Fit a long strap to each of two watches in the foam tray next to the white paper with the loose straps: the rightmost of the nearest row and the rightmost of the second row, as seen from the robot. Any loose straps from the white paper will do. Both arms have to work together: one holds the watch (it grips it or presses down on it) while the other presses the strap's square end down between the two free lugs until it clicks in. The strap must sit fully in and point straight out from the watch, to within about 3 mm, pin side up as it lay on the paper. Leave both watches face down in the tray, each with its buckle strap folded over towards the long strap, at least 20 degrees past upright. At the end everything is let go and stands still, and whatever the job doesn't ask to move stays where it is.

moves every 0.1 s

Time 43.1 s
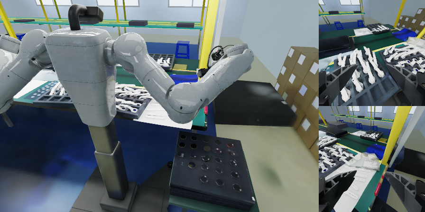C534 R561589460477558578596500529079e518571362 L340592507545560566583499444079e328585394

L501500501e499499501
L504498504500502501500e495497503
L509496508501505503500e489493508
L513495512501507505500e484489511
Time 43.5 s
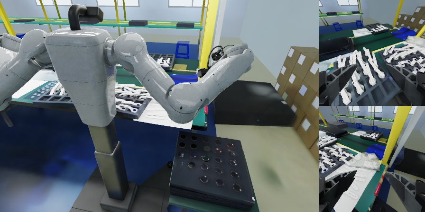C534 R561589460477558578596500529079e518571362 L342590510546560565580503440079e325583397

L518495515501509506500e479485516
L524495518502511507500e476482520
L530495519502512507500e475479525
L536496519501514508500e474475530
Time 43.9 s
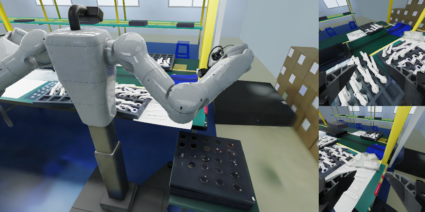C534 R561589460477558578596500529079e518571362 L353587518550563559570512429079e315575406

L542498518501516508500e474471536
L549501516501517508500e476469540
L554505513501518508500e479467545
L559508508500519508500e484466550
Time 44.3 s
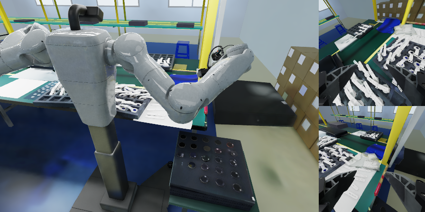C534 R561589460477558578596500529079e518571362 L373587524555568548549521415079e306562423

L563513502499520507500e489466554
L566517496498520506500e495466557
L566522489497519506500e502467559
L565526482497519506500e509469560
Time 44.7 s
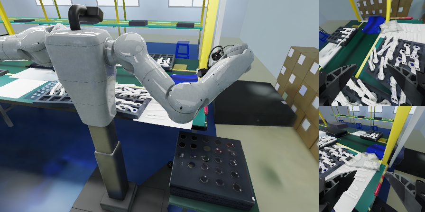C534 R561589460477558578596500529079e518571362 L400594523560573531522522405079e305549446

L564530474496519506500e516472560
L562532467495519506500e523474560
L556533462495518506500e529476557
L550534458495516505500e533481553
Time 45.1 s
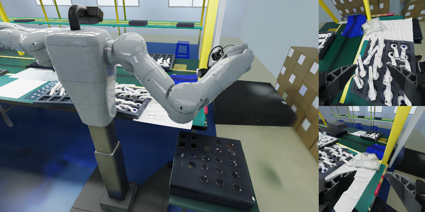C534 R561589460477558578596500529079e518571362 L422604512560579514499518402079e313539468

L544535453494515505500e537485548
L538535450494515506500e540488544
L532533451494513505500e542491540
L525531452495512505500e542494533
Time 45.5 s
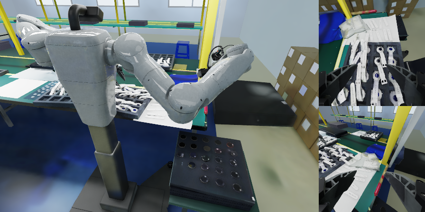C534 R561589460477558578596500529079e518571362 L440619491555583494476509403079e331534487

L519529454496511505500e541497528
L515526457496509505500e538499523
L510523461496508504500e535500519
L507519467497507503500e530501514
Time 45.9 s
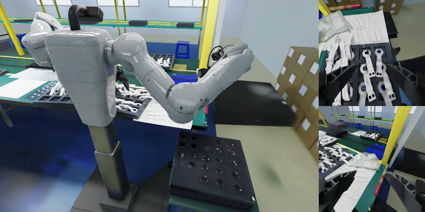C534 R561589460477558578596500529079e518571362 L446629475549586484464503407079e345533496

L504515473498505503500e524501510
L503511480498504502500e518501507
L501506488499503501500e511501504
L500503496e504501502
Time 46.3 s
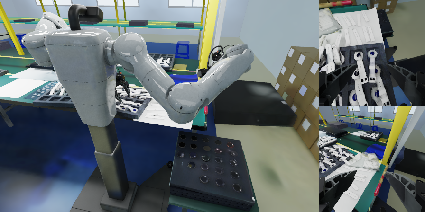C534 R561589460477558578596500529079e518571362 L447632468546586480459501409079e352533499

hold
hold
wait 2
R496506503499497499500e502499501
R485522509496490495500e506495503
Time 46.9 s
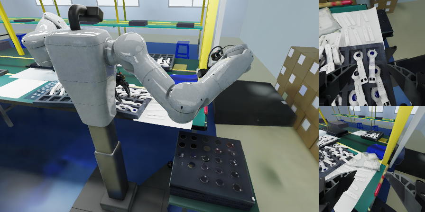C534 R560591461475559577595498532079e519570362 L447632468546586480459501409079e352533499

R469543514491480492500e512491507
R452560514488470490500e517487511
R440570507488463490500e519485513
R432573495488460492500e519484514
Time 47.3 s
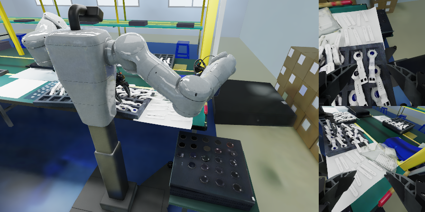C534 R541615465457574552571492570079e525566366 L447632468546586480459501409079e352533499

R431568482489461496500e518485515
R436557473491464499500e515487514
R449543471493471501500e511490511
R468525479496482501500e507494507
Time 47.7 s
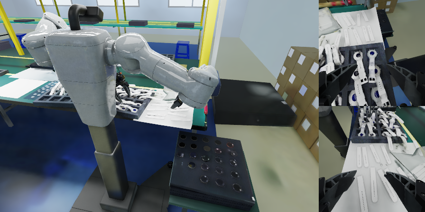C534 R519635456442579521533499595079e531561371 L447632468546586480459501409079e352533499

R487510491498493501500e503497503
R496503497
hold
hold
hold
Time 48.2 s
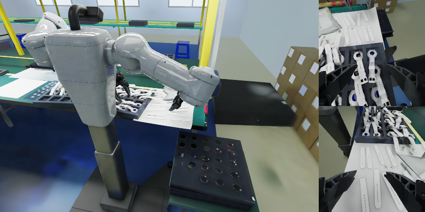C534 R517637454441579518529500596079e531561372 L447632468546586480459501409079e352533499

R502505497500498501460 L501504500500500500460
R503509494500497502460 L502507499500500500460
R504511493500496503473 L502510500500500500469e515493503
R505511493501496504492 L502510500500500500488e518489503
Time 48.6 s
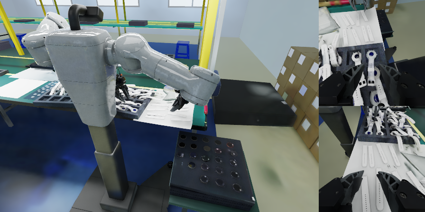C534 R518640452437576516524500597040e533560374 L448635467546586479459500409037e356533500

R505511493501494505500e511489515 L500510503
R505511493500493505500e514486519 L501509502
R504509493499495502500 L501506501e513493501
R503508493499496503500 L501506500e515490501
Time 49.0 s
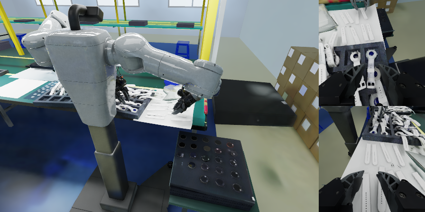C534 R519643450432572511516500599039e536557380 L449638467546586479459500409035e360531501

R503508494500495504500 L500507503
R504508495500495503500 L500507502
R504507497500496502500 L501506501
R503506497500498502500e506492513 L501505500e514492500
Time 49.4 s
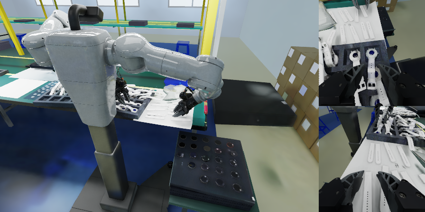C534 R520646448428569507510500599039e539555385 L449640466546586479459500409035e363531501

R503506496500498501500 L501505501e517490500
R502506494 L500505503
R501506496499499501500 L500504503
R501505497 L501504501
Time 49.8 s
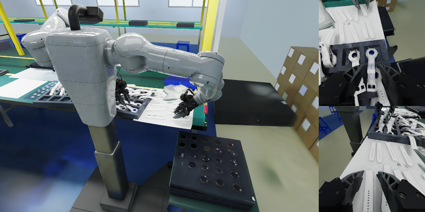C534 R521648447427568506508500600039e541553388 L449642467546587480459500409035e367529501

R501505497500499501500 L501504501e511494500
R500504499 L501503501e513492499
R501504499500499500500 L500503503
R501503499 L500503503
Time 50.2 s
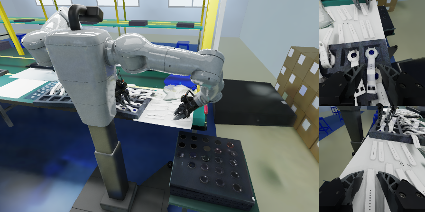C534 R521650446426567505507500600039e541552391 L449643466546587480459500409035e371527501

R501502500 L500502502
R500502500 L500502501e509495499
R499502501 L501502501e511493499
R499503501 L500502503
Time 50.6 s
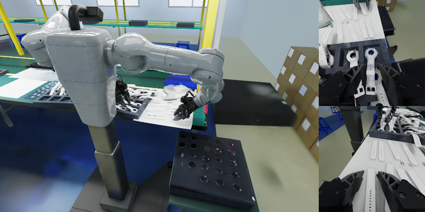C534 R521651446426567505507500600039e542552392 L449644466546586479459500409035e374526501

R499503501 L500502503
R499502500 L501502502
R499502500 L501502501
R499502501 L501502501e509495499
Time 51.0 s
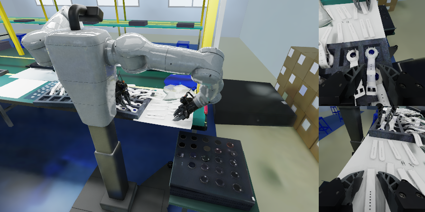C534 R520652446426567505507500600039e542552393 L449645466546587480459500409035e374526501

R499502500 L501502501e510494498
R499502500 L500502503
R499503500 L500502503
R499502500 L501501502
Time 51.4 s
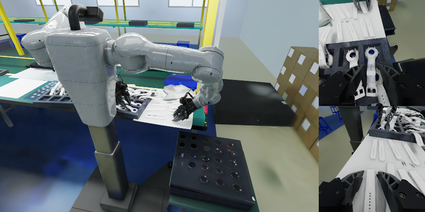C534 R520653446426567505507500600039e543551394 L450645466546587480459500409035e377525501

hold
Le504497499
Le504497499
L499500502
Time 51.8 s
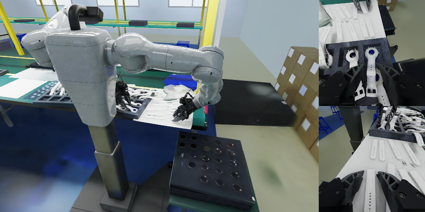C534 R520653446426567505507500600039e543551394 L450646466546586480459500409035e378525501

hold
hold
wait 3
R500500500500499501461e502497506 L500500500500501500465
R500500500500499501461e502497506 L500500500500501500465
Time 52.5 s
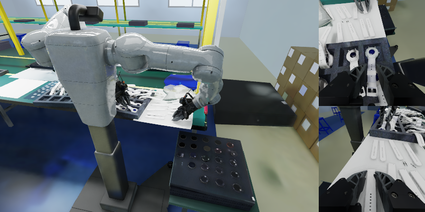C534 R519653445426567504506500600022e543551395 L450645466546586480459501409020e378524501

R502500501500500500476 L500500500500500500480
R501500501500500500482 L500500500500500500482
R500500501500500500482 L500500500500500500482
R500500501500500500482 L500500500500500500482
R499495500 L500495500498499497490
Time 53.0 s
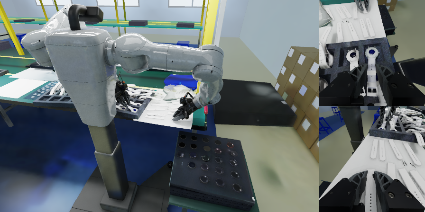C534 R520653445426567504506501600019e543551395 L450645467547586479459500409020e377524501

R499489500 L500490500497498494490
R493489505501502500490 L498488500496497492490
R489491507 L498487499496497492490
R486493505501502500490 L499488497496496492490
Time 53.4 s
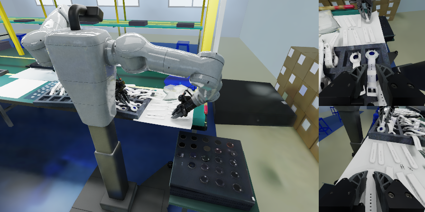C534 R518650446426567505507501600019e541554389 L450641467555580477462500408020e370524500

R486495503 L502489495496496491490
R485496502501502500490 L505495493498494495490e498503501
R485496503500502499490 L508499492499493498490e509504502
R485496503 L509501489499495499490
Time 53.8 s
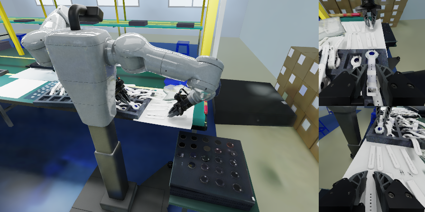C534 R512648448428568508511500599019e538556383 L452638465564575481471501404020e369526501

R485495503500501500490 L510503490499495499490
R486496503500502500490 L509506491499497499490
R485496503501502499490 L508508492
R485496502500502499490 L507510496e521504501
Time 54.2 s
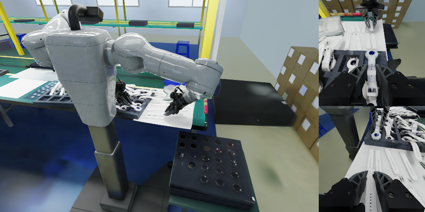C534 R507646449429569510514500599019e536557380 L456641462565574483474500403020e372530502

R485496502 L507510498e523501500
R491498502 L503508500
R492498501500501500490e495507493 L501504501
R491498501e493508491
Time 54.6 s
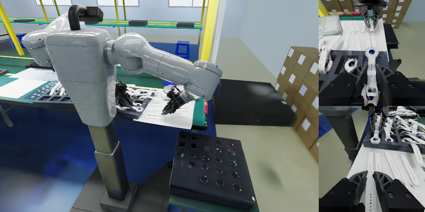C534 R503645450429570511516501599019e535558378 L457643462565574483474500403020e378530502

R489497503501501500490 Le512493498
R491497503 Le514491497
R491497503501501500490
R492498502
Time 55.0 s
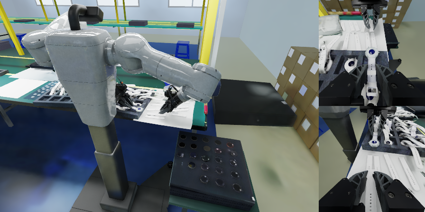C534 R500644451430570512517500599019e534560376 L457643462565574483474500403020e381529502

R493498500500501500490
R494498501 Le512493497
R494499501 Le514491496
R494499501500501499490
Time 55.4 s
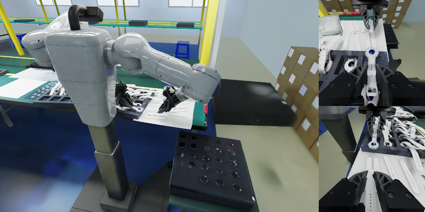C534 R498644452430570513518500598019e533560375 L457643462565574483474500403020e383527501

R495499500
R495498500
R496499500
R496499500 Le511494497
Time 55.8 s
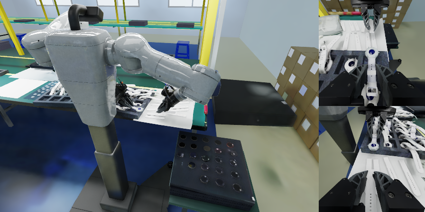C534 R496643452431571514519500598019e533560374 L457643462565574483474500403020e384527501

R497500500 Le512493496
R497500500e497505497
R496500500500501500490e496505496
R495498501
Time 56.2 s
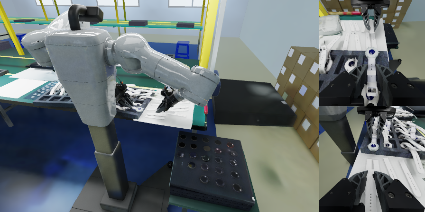C534 R495643452431571514520500598019e532561373 L457643462565574483474500403020e386526500

R496499501
R497499500
R496499500 Le509495497
R496499500 Le509495497
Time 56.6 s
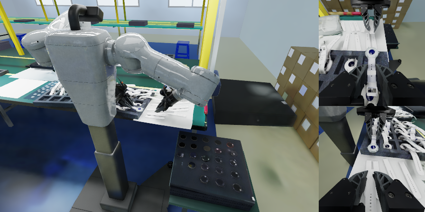C534 R494643452431571514520500598019e532561373 L457643462565574483474500403020e388525500

R497500500500501500490
R496500500
R497500500
hold
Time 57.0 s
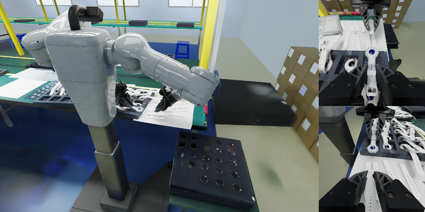C534 R493643453431571515521499598019e531561373 L457643462565574483474500403020e388524499

hold
hold
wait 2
R494498500499500499490 L500500500500500500535
R488497502 L500500500500500500535
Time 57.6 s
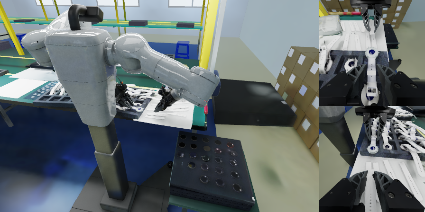C534 R492642453432571515522500598019e531561373 L457643462565574483474500403035e389525499

R486495503500501500490 L505500498499500498528
R487496503 L510501497499500497508
R492498501 L508501497
R492498501500501500490 L508500496499500497500e510503499
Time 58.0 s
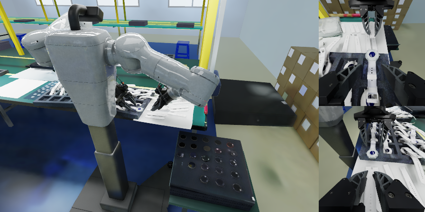C534 R488641454432571516523500597019e531561372 L460643461568571482475500403053e390526500

R491498502 L509501496499500496500e511504498
R491498501 L507503497
R492498501 L507502498499500498500
R492498502500501499490 L508501497
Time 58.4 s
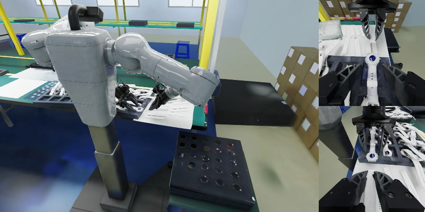C534 R484640455432572516524500597019e531561372 L463644461570569482475500403053e393528499

R492498502e497503497 L507501496499500498500
R493497501 L506501497e512501497
R494497502 L505501497e514499496
R495498502 L504502499
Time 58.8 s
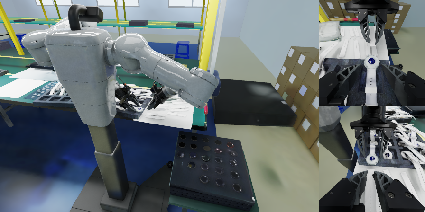C534 R482640455433572517525500597019e531562372 L465644460571567481475500403053e396529498

R495499502 L505501499
R496499502501501500490 L505501498
R496498502 L504501497
R496498501 L503501498e511498495
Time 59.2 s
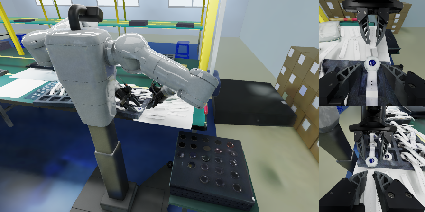C534 R480639456433572518525500597019e530562372 L467645459571567481475500403053e398529498

R497499500 L503500498e512497495
R498500500
R497500501 L501501500
R497500501 L501501499
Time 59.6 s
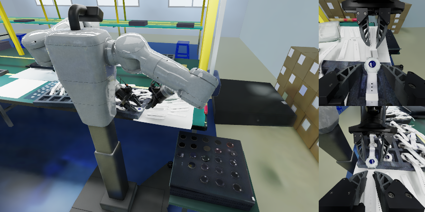C534 R479639456433572518526500597019e531562372 L468645459571567482475500403053e400528497

R497499501 L501501498
R497499501 L501500498
R497499502 L502500499
R497499502 L502500499
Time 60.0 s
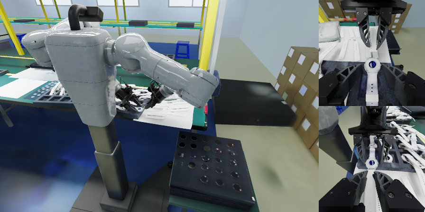C534 R478639456433572518526500597019e531562372 L468645459571568482475500403053e400528497

R497499501 L502500498
R497499501 L501501497e506500498
R497499501 L501501497e506500498
R498499501
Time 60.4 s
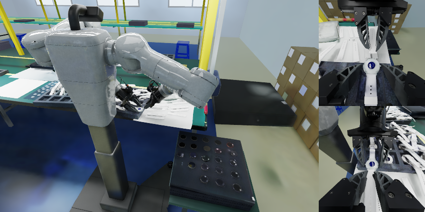C534 R477639456433572518526500597019e531562372 L468645458571567481475500403053e402528496

L501500500500500499460
L500500500500500499460
L500500500500500500460
L500500500500500500460
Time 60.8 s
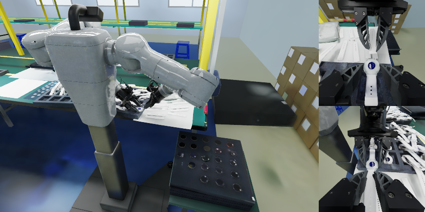C534 R477639456433572518526500597019e531562373 L469645459572567481475500403042e402528496

L500500500500500500460
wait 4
R499502501
R498504502499500499490
R499503501
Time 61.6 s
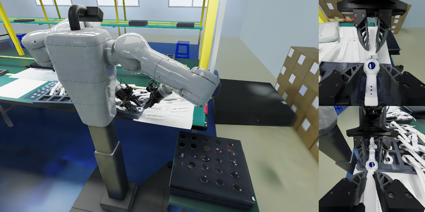C534 R476640457433572518525500597019e532562374 L469645459572567481475500403042e402528496

R501502501
R501504500
R501503500
R501503500
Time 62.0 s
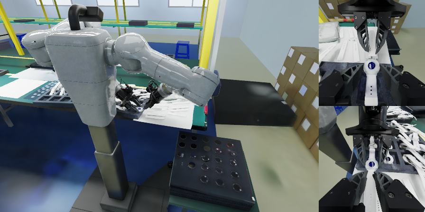C534 R476640457434573517525500597019e532562374 L469645459572567481475500403042e402528496

R502504500
R502503500
R501503500
R501505500
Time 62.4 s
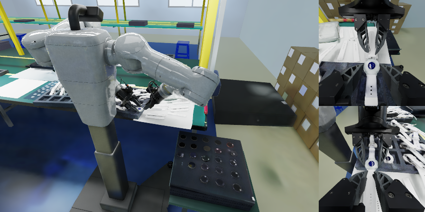C534 R476641457433572518525500597019e533562375 L469645459572567481475500403042e402528496

R501504499
R502505499
R502506499
R502505499
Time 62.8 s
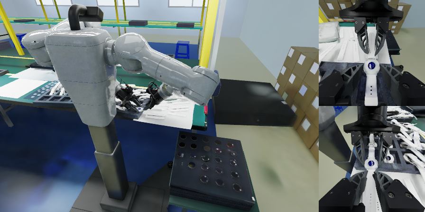C534 R476643457433572518525500597019e533562376 L469645459572567481475500403042e402528496

R501505499
R501506499
R500506499
R501503499
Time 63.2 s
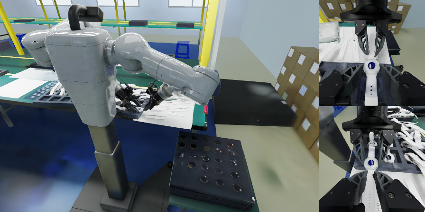C534 R476644457433573517525500597019e534562377 L469645459572567481475500403042e402528496

hold
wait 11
L500500500500500500514
L500500500500500500510
L500500500500500500508
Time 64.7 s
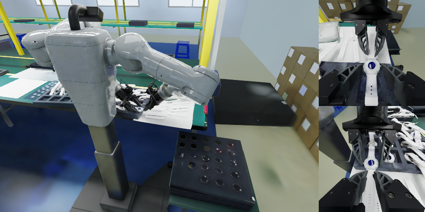C534 R476644457433573517525500597019e534562377 L469645459572567481475500403051e402528496

hold
hold
hold
R502497499501501506490 L495499501
R502492499503501511490 L489498503
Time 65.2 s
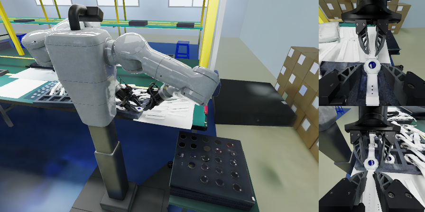C534 R476643457429568518525500597019e533563376 L467645459572567481474500403051e401528496

R506491500503501512490 L485498504
R509492499503501512490 L485499504
R512495499504501512490 L485499503499500499500
R512497498503501510490 L486500503499500498500
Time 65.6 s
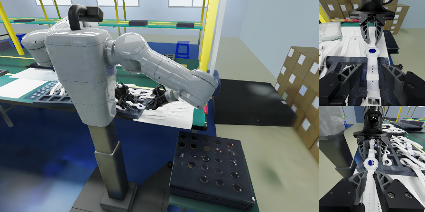C534 R479640456418554521525500597019e531565374 L462644460573566481474500403051e399527497

R508500499501501506490 L490501503
R506499500501501505490 L491501501499500499500
R507498498502500507490 L491500501499500498500e501501500
R508499498502500506490 L490501502e502501500
